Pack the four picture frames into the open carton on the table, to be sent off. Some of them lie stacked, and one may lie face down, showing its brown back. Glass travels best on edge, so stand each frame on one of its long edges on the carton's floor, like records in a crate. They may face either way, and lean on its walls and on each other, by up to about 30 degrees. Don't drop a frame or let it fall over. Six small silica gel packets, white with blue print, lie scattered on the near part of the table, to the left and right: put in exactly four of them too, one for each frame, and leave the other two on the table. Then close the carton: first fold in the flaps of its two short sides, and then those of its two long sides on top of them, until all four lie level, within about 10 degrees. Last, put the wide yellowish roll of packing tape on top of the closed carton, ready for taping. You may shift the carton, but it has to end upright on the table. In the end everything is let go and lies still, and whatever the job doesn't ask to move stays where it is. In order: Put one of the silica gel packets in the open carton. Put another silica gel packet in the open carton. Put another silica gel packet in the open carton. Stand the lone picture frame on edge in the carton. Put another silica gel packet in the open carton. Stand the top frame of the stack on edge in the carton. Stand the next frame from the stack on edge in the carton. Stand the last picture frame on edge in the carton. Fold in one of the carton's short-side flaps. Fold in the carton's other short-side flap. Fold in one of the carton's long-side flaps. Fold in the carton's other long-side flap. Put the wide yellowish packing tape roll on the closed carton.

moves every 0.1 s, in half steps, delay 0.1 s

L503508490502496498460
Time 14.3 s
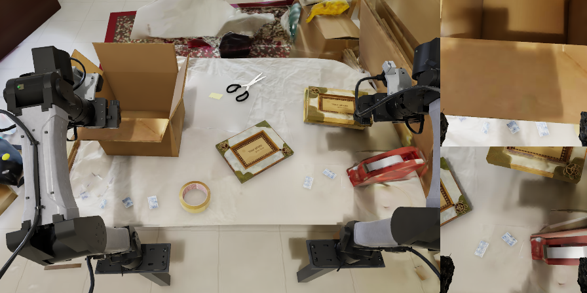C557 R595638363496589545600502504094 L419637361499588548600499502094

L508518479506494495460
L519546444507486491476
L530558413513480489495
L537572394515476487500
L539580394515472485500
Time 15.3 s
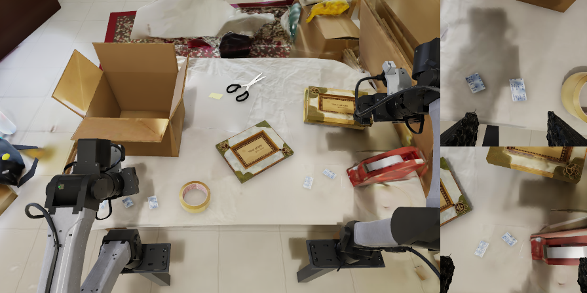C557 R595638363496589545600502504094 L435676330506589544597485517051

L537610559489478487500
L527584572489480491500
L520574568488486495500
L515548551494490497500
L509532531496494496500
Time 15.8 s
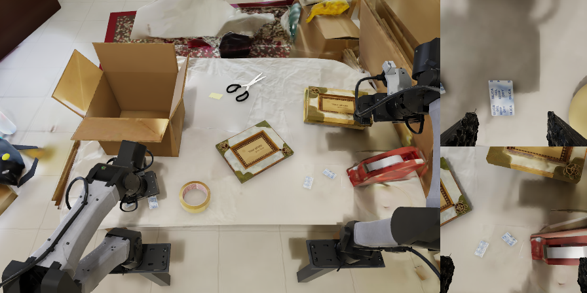C557 R595638363496589545600502504094 L441697338506596528595486528051

L506514518
L505508508
L504504500
L502504498
L501506494
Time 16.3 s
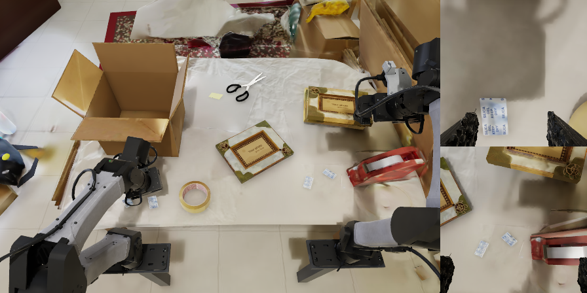C557 R595638363496589545600502504094 L441698341506596529595485528051

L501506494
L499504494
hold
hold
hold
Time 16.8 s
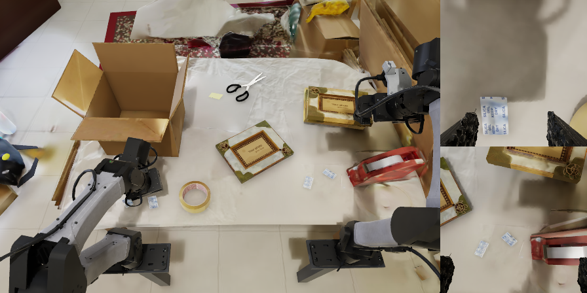C557 R595638363496589545600502504094 L441699340506596528594485529051

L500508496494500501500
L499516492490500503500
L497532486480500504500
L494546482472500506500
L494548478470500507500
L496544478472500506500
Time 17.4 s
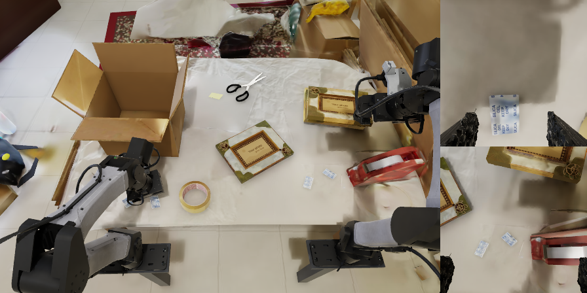C557 R595638363496589545600502504094 L441705338504599515595491531051

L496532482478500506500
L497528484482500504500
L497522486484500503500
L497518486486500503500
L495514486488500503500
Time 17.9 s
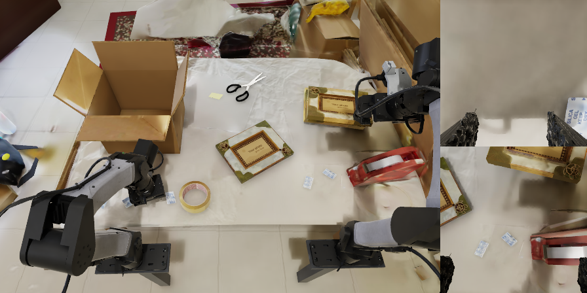C557 R595638363496589545600502504094 L441710335502600504595497532051

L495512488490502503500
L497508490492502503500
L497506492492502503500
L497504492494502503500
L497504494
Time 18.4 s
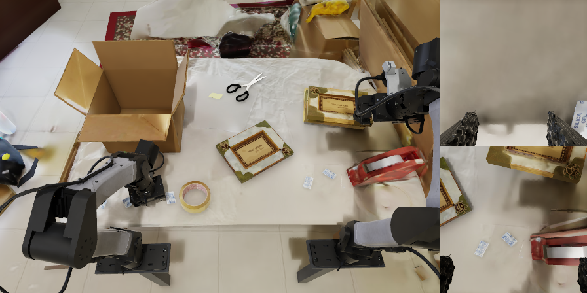C557 R595638363496589545600502504094 L440711334502600502595498532051

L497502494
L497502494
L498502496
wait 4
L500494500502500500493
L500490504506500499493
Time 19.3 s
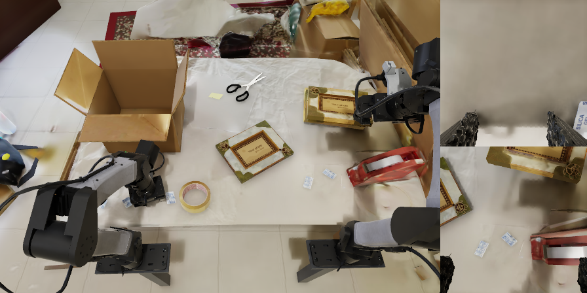C557 R595638363496589545600502504094 L440712334501600501595498532047

L505476516518500498500
L510462527530500495500
L531460529542504494500
L548470526544506496500
L556484515540508498500
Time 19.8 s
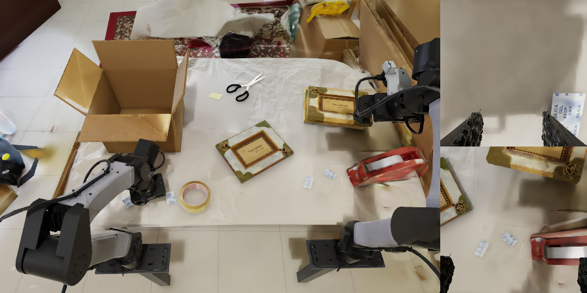C557 R595638363496589545600502504094 L445707336505599515596491526044

L548488518536504499500
L530488521530498499500
L520488522526496498500
L508490521520494498500
L502490520518494498500
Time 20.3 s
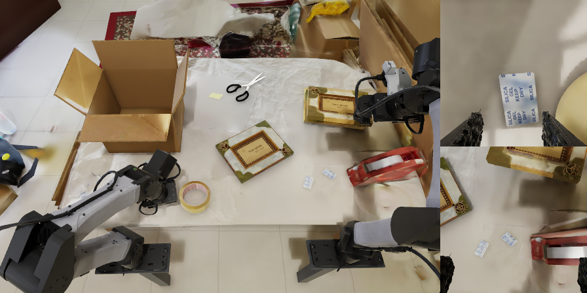C557 R595638363496589545600502504094 L453707335507597525598488518044

L498488520516494499500
L498488520514494499500
L500488518514494499500
L500488518514494501500
L499490514512496501500
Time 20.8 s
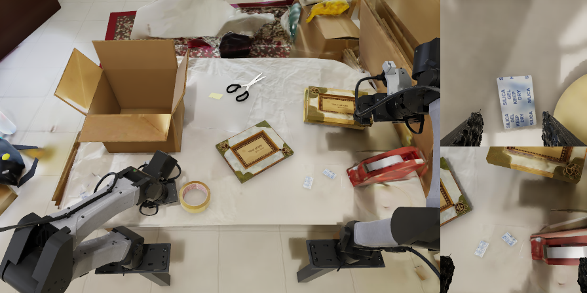C557 R595638363496589545600502504094 L453706336507596529597487520044

L499494510506498499500
L499498506
hold
hold
hold
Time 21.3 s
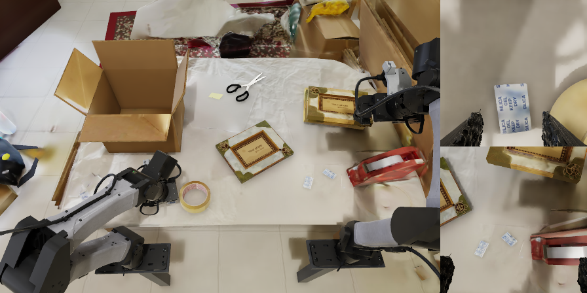C557 R595638363496589545600502504094 L453706338507595532597486520044

hold
L500506500496500502500
L502510500494502505500
L502518500489502507500
L504520500487502507500
L504516504487500507500
L507508509490500505500
L509502513494500505500
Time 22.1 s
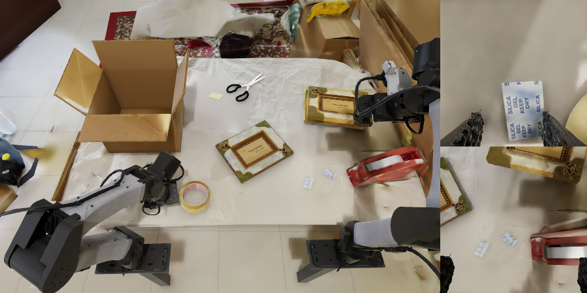C557 R595638363496589545600502504094 L452711336502598522598494521044

L509500513494500503500
L509502509
L509502507494500503500
L507502505
L506502503
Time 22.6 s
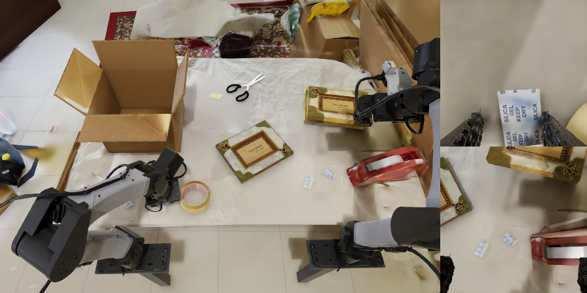C557 R595638363496589545600502504094 L452711337500598519598496521044

L506502503
L506502501
L506502501
L506502501
L506502501
L506502501
L506502501498500500478
L506502503498500500478
L506502501498500500489
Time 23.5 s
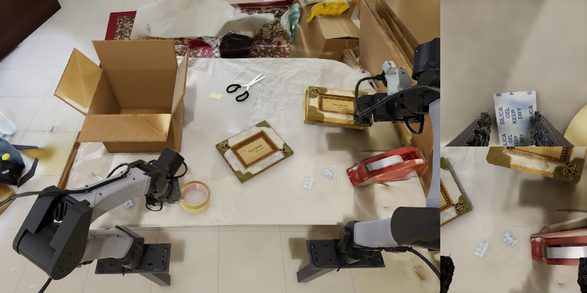C557 R595638363496589545600502504094 L452711338499598520598496521024

L506502499
L506502499
L506502499
L506502499
L506502499
L506502499
L506502499
L504494500502502496500
L504486498507502493500
L497464492521500486500
L489446485530496481500
L477412470530480479500
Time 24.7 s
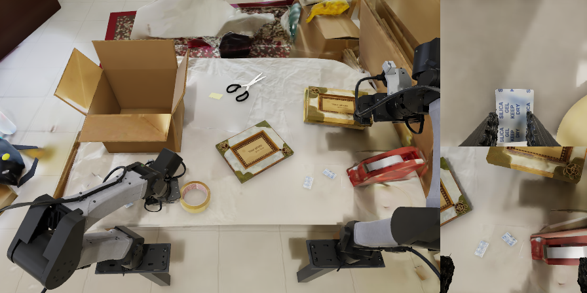C557 R595638363496589545600502504094 L453706338505595531597488521023

L466392455522468482500
L456378458511454483500
L452362474508446481500
L452354500508440477500
L449362511506438477500
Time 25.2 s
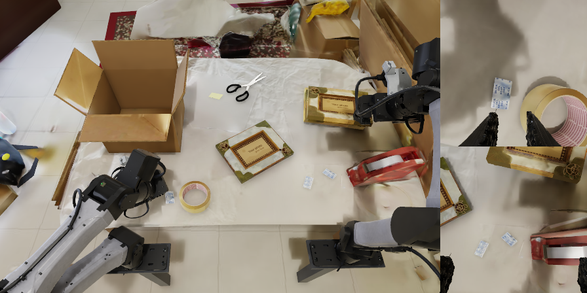C557 R595638363496589545600502504094 L448679337511584552585465539023

L448370527506438475500
L451376540506440473500
L453390558507440471500
L460396570509442469500
L465408585511444467500
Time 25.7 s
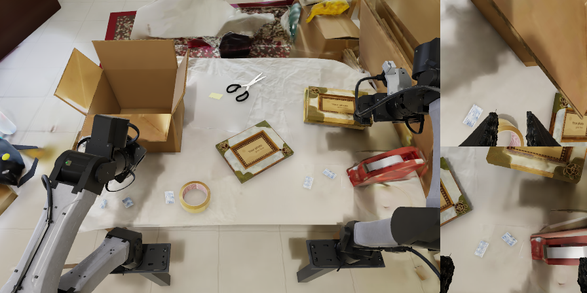C557 R595638363496589545600502504094 L437653349499578563555448565023

L467416597513444467500
L470436593513450469500
L474444589516458472500
L482454566516470480500
L488456549515480487500
